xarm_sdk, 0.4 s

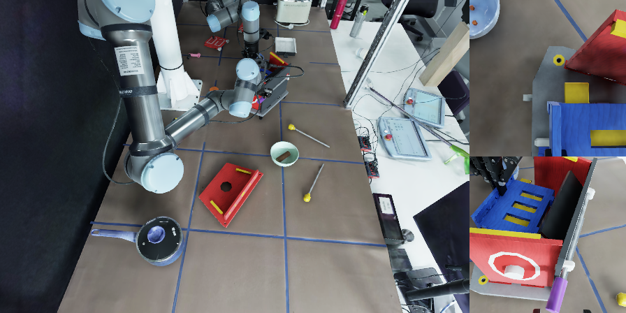R 461 -223 234, 20 53 -82, 95 -29 5, 44. L 424 46 185, 9 5 -99, 81 -59 4, 9. Camera 404 -1125 1024, -3 57 -82, 100 7 1
right.set_servo_cartesian([461.2, -223.2, 233.6, 176.7, -34.4, 74.7])
right.set_gripper_position(426)
left.set_servo_cartesian([423.9, 46.0, 185.3, 177.4, -5.6, 54.0])
left.set_gripper_position(85)

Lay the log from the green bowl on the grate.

right.set_servo_cartesian([476.7, -246.4, 218.8, 177.0, -30.8, 73.5])
right.set_gripper_position(424)
left.set_servo_cartesian([441.8, 34.1, 169.2, 177.4, -5.6, 54.0])
left.set_gripper_position(0)
